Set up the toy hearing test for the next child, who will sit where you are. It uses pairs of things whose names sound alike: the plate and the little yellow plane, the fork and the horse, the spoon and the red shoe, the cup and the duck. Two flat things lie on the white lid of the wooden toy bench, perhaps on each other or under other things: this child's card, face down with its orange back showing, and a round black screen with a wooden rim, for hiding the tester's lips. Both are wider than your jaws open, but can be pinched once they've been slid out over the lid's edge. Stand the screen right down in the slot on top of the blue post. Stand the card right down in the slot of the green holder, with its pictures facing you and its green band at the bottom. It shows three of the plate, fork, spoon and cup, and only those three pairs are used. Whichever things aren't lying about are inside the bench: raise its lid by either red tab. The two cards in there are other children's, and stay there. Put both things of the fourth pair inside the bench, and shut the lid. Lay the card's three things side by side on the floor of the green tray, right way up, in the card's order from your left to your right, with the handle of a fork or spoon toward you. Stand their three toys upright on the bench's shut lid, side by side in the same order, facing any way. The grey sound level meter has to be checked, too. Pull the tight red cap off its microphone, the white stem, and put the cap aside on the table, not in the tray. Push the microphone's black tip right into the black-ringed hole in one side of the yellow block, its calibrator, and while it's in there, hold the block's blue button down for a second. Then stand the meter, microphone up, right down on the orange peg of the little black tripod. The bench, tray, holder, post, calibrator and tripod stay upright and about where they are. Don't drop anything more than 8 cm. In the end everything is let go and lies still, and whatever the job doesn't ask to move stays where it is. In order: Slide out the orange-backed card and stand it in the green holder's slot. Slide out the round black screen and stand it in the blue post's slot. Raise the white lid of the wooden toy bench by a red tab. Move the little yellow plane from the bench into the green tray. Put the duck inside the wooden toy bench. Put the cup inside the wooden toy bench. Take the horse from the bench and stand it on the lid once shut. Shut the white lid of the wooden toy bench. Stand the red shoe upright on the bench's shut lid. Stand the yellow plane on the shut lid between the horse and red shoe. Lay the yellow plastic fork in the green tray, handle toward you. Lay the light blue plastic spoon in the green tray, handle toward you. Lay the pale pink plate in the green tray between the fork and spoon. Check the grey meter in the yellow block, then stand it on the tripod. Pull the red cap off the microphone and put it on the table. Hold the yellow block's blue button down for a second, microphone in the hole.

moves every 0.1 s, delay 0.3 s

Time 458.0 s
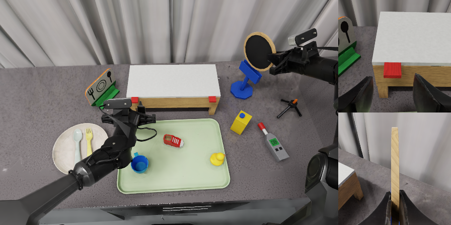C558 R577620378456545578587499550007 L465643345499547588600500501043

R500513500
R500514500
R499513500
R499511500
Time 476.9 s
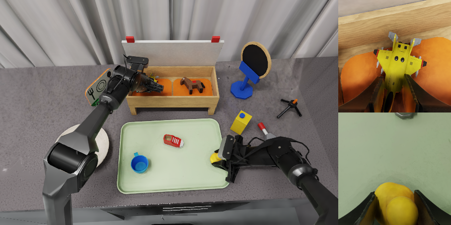C558 R534675310439576522533500594039 L473659378515582555597499475020

R500500500500500500495
R500500500500500500506
hold
hold
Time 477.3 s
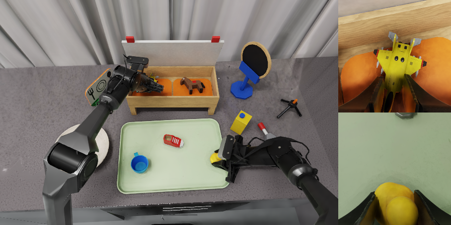C558 R534675310439576522533500594039 L473659378515582555597499475020

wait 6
R500495500 L501495499
R501490501 L502491498
R501480500 L502481495
R500472498 L501471492
R500475497 L500471491
R500483497 L499477490
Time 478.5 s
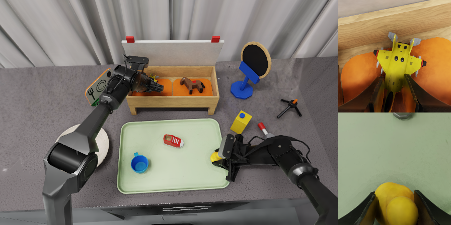C558 R534673311439576522533499594039 L473657378515582555597499475020

R501490498 L499488489
R501492499 L499496489496500502500
R501492499 L500501487494501502500
R501493499 L501504488494501502500
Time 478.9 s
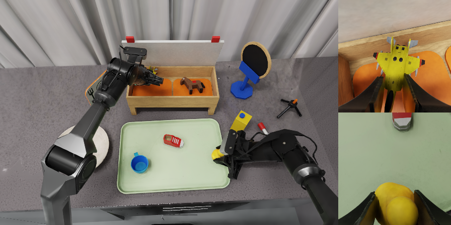C558 R534667310439576521533500594039 L473646378516578560597499475020

R501495500 L502504487494501501500
R500496500 L502503487494501501500
R500496500 L502503487494501501500
R500496500 L503505488494501501500
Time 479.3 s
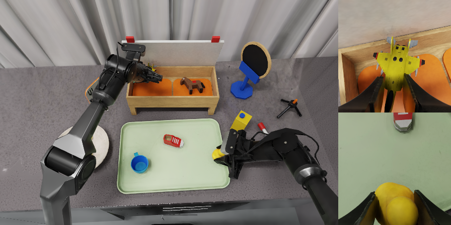C558 R534666310439577521532500595039 L473643377515578560597500476020

R500497500 L503507489494501501500
L503510489493501501500
L503511489493501501500
L504512490493501501500
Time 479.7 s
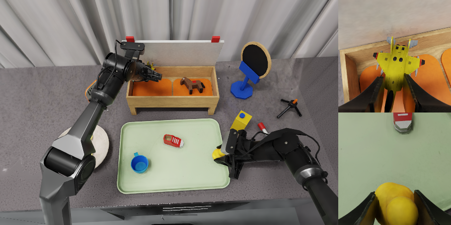C558 R534665310439576521533500594039 L472641377515578560597500476020

L504513490493501501500
L504511492495501501500
L504510495496501501500
L504508497
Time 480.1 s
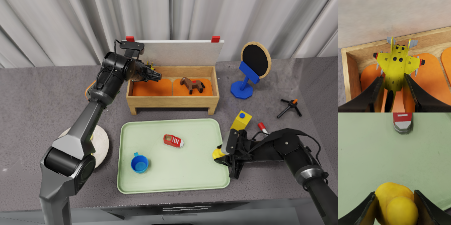C558 R534665310439576522533499594039 L472641376515580559597500476020

L502507498
L501503499
hold
hold
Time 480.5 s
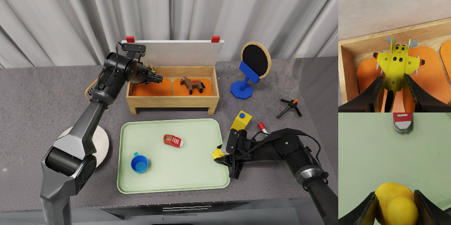C558 R534665310439576522533499594039 L473643374514582556597500475020

hold
R498496506500503500500 L499498496
R496492511500505500500 L497497492
R492484520500510500500 L495495482501502500500
R490479528501514500500 L493491475502503499500
R492481528501515500500 L494489477503503499500
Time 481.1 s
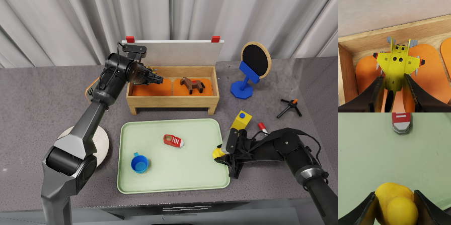C558 R534664311439576523535500594039 L473644373514583554597500475020

R492479531501516500500 L494490474503503499500
R492478533500517499500 L494493470502503499500
R492476535501517499500 L493495468501503499500
R492475537502518500500 L494498466501504499500
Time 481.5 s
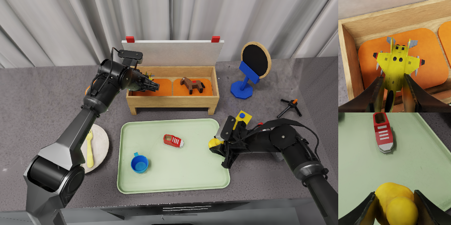C558 R530656318441575530547502588039 L470642364515583554596500473020

R492473539503518500500 L494502465501504499500
R492472539504518499500 L495506466501504499500
R492470541505519499500 L497514468501504499500
R492469542506520500500 L499521470501505499500
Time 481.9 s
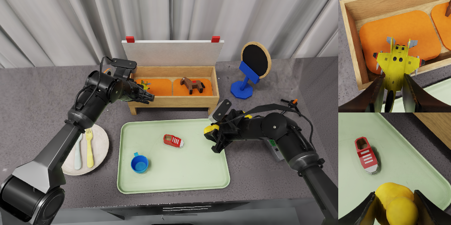C558 R526649327447576537562504579039 L467640351518582554595500469020

R493469541507519500500 L501525474500505500500
R492469543508519500500 L503532479500505500500
R491468544508519500500 L506539483500505500500
R492470541509517500500 L507540487500505499500
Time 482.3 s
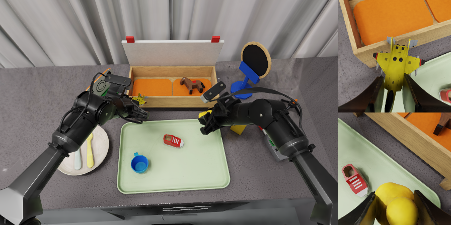C558 R522642335455578543574506567039 L465643340521582554594500465020

R492471541509518500500 L509543491500505499500
R491470543510519499500 L510545494500504499500
R493471539511516499500 L509540496500504500500
R490470541512515500500 L508533498
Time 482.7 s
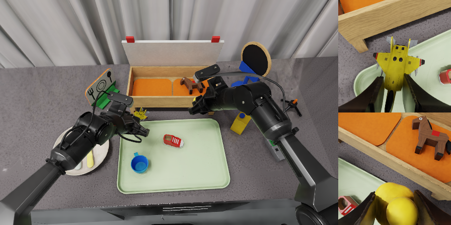C558 R518637346464579550586507550039 L466653333524582553591500460020

R486468543514514500500 L507529500
R488468537514511500500 L505524502
R484464534516507501500 L503520503
R480458533518504502500 L501516503
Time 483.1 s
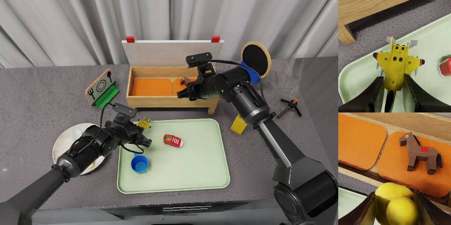C558 R513636358476580555595507532038 L469662330527580553590499455019

R481455531519502502500 L501514503
R478462530518501502500 L501515502
R476469531518501502500 L501514502
R483470525517501501500 L501511502
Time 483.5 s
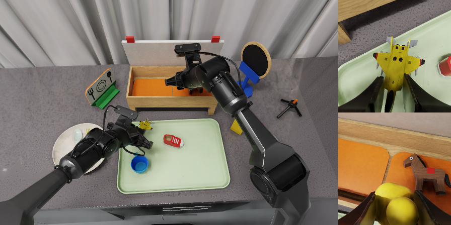C558 R505634366479578558597508525038 L469664330527580553589499455019

R487480521514501500500 L500507501
R490487520512500498500 L500503501
R491488520512500498500
R494486517512500498500 L500503500
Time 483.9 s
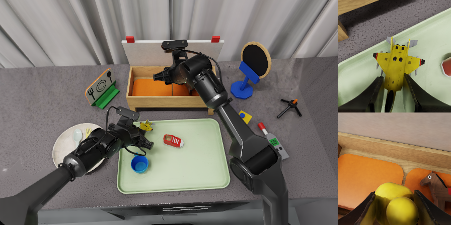C558 R496638372478578559597509524038 L469667331526581552590499456019

R496482515513500498500 L500506500
R500470513515500499500 L500512500
R502460512516500500500 L500516500
R503455512517500501500 L500516500
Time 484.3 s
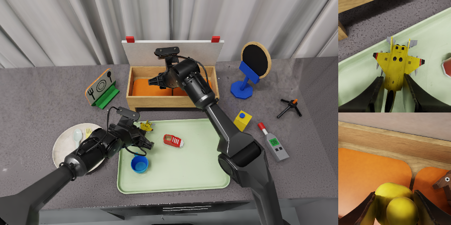C558 R493649374481581555597506525038 L469668331526581552590499456019

R503454512517500501500 L500514501
R503455511516500501500 L501509501
R504454511516500501500 L501505501
R504463512515500501500 L500502500
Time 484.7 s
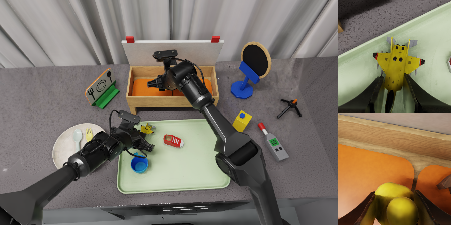C558 R492651374481582555597506524038 L469673331526582552590499456019

R504477512512501501500
R502500512507500501500
R501517512504500500500
R501515511503500500500
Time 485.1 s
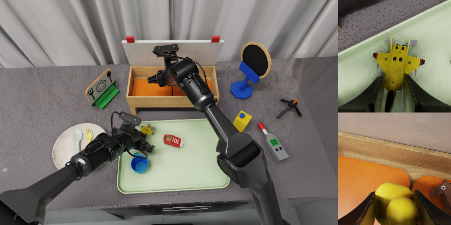C558 R493643377481575563597504525038 L469675331526581552590499456019

R503511511504501500500 L500500500500501500514
R504506511504501500500
R504507511504500500500 L500500500500501500496
R504505511504500500500 L499500500499500500491
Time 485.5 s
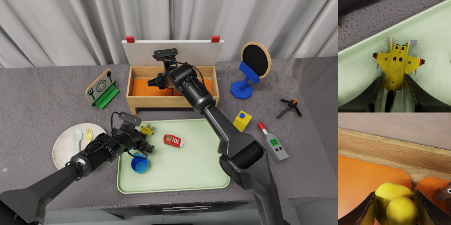C558 R492650378481576562597504525038 L469675331526581552590499456022

R504502510504500500500 L499500500499500499495
R504500509504500500500
R503501509504500500500
R504503509504501500500
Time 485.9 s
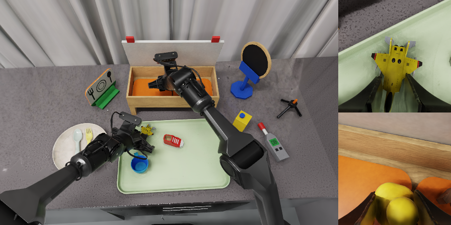C558 R492654379481576562597504525038 L470675331527581552589499455023

R504503509504501500500
R504502509503501500500
R503500508503500500500
R503498508504500500500 L500500500500500501517
